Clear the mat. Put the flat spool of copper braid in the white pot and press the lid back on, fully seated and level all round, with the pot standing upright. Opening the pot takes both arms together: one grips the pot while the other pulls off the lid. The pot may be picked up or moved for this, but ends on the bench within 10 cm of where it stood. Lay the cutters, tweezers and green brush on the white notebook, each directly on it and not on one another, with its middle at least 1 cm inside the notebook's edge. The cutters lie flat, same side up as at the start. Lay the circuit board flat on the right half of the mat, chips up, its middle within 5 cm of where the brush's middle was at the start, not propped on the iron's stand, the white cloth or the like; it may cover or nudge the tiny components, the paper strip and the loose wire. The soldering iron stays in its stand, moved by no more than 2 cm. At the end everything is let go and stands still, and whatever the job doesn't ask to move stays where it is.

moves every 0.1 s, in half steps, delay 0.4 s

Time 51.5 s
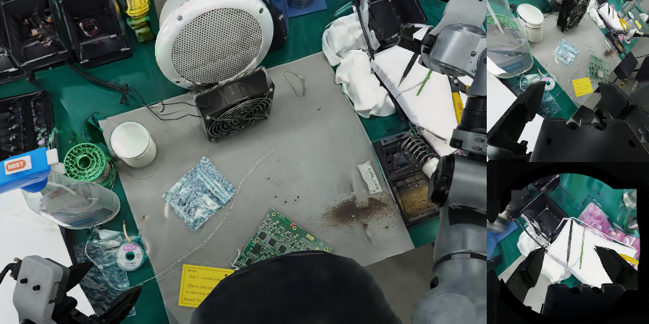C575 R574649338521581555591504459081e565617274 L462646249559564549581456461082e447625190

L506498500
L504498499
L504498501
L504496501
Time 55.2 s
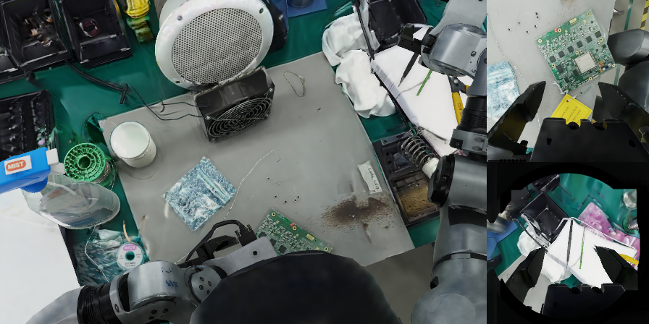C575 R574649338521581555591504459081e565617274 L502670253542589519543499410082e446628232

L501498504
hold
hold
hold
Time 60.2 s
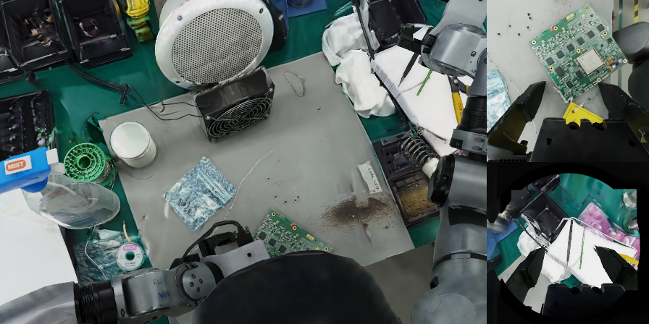C575 R574649338521581555591504459081e565617274 L503676255552583520535500406082e441618235

L519504497
L526502505500496500500
L523502515500490500500
L521504522500486500500
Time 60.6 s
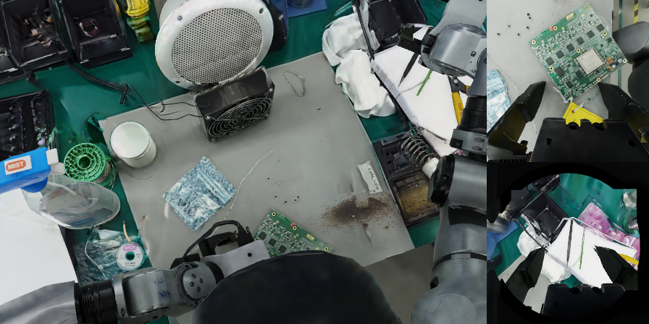C575 R574649338521581555591504459081e565617274 L503676255552583519535500406082e442618235

L522502527500486500500
L520502526499486502500
L518502526499486502500
L510502517499490502500
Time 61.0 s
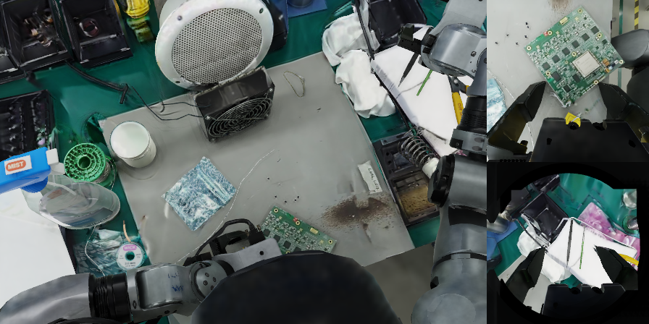C575 R574649338521581555591504459081e565617274 L508676256552583521537500407082e445621238

L511502520499490502500
L512504524499488502500
L517504529500486500500
L514504531499486502500
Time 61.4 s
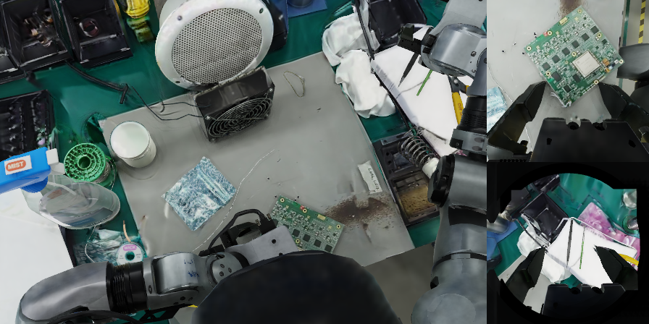C575 R574649338521581555591504459081e565617274 L512676260550583525543500410082e449624241

L514504531499486502500
L515504529498486501500
L507504521499490502500
L507504521499490502500
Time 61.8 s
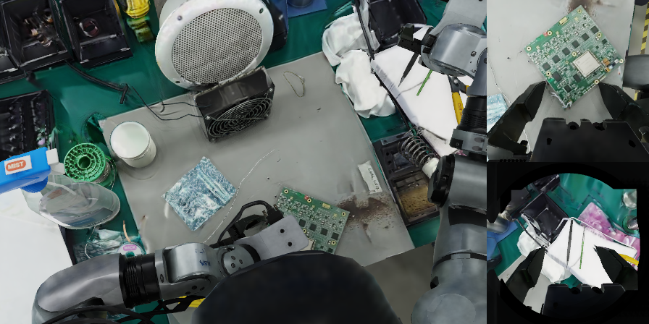C575 R574649338521581555591504459081e565617274 L516676264549583528549500413082e452626243

L508504525499488502500
L510502532499486502500
L510504532499486502500
L510504532499486502500
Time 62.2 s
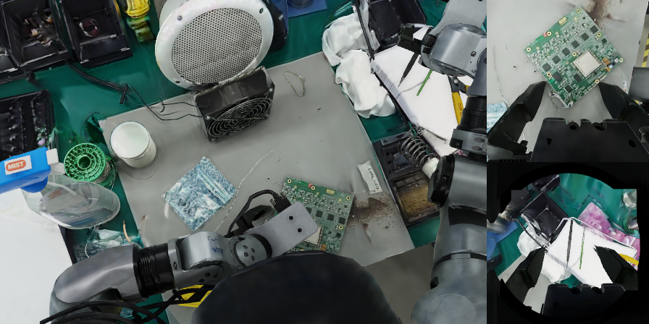C575 R574649338521581555591504459081e565617274 L518676268548583531554500416082e456627246

L512504532499486502500
L509504534497486503500
L509504536498486501500
L507504535499486502500
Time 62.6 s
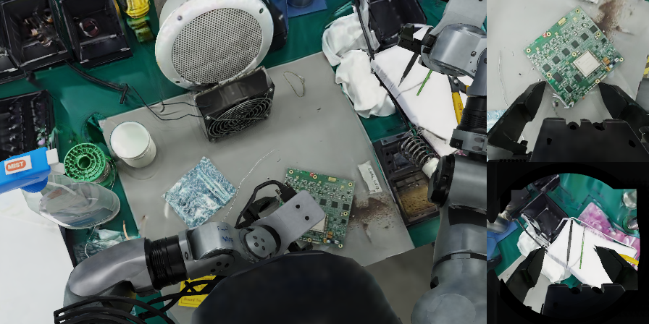C575 R574649338521581555591504459081e565617274 L521676273545582534560500420082e460628248

L508504533499484502500
L508502533499484502500
L505504535499484502500
L505502535499486502500
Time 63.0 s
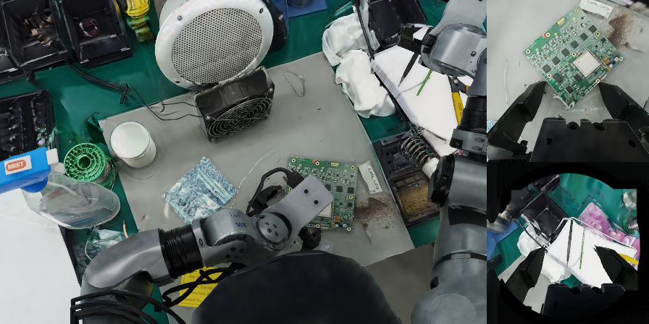C575 R574649338521581555591504459081e565617274 L524676278543583537565500424082e464628250

L505504536499486502500
L505504536498486501500
L504504538499486502500
L503504536499484502500
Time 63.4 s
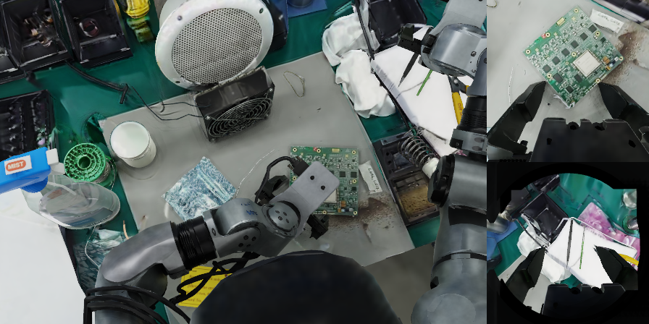C575 R574649338521581555591504459081e565617274 L527676284540583540571500430082e468628251

L501504535499484502500
L495470517499490502500
L490436497
L466402497511500489493
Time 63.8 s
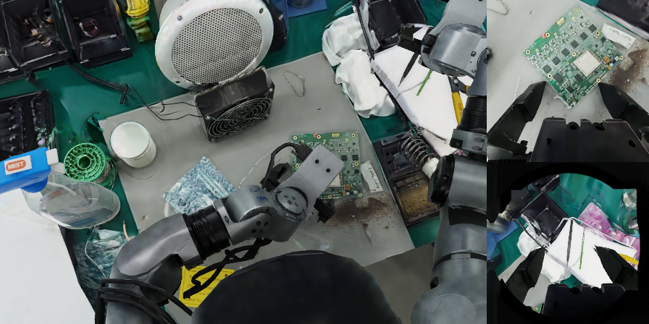C575 R574649338521581555591504459081e565617274 L529676289536583543576500435082e472627253

L449386505525502476493
L458420511524500480495
L501454498512504485500
L516480500505504491500
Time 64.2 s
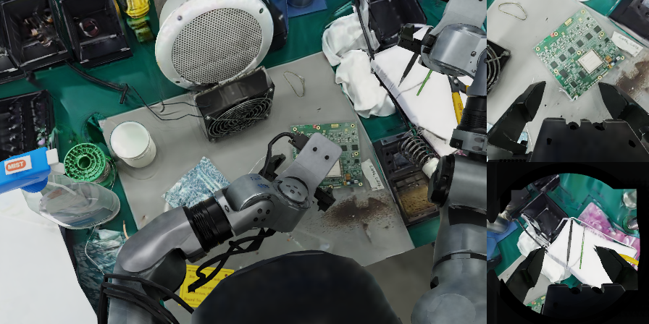C575 R574649338521581555591504459081e565617274 L525669291533583545579501439080e470626254

L507488504
L505490505
L505492505
L503494503
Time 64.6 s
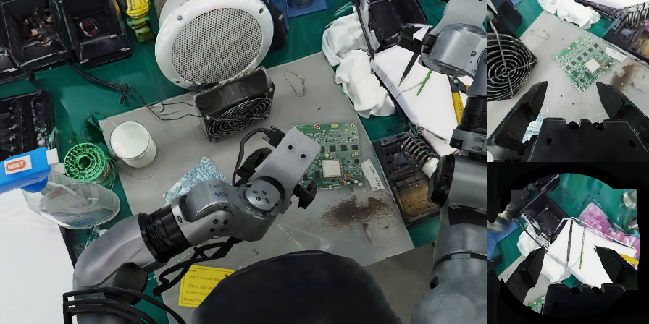C575 R574649338521581555591504459081e565617274 L519660292539576552579501439075e461624252

L501496502
hold
hold
hold
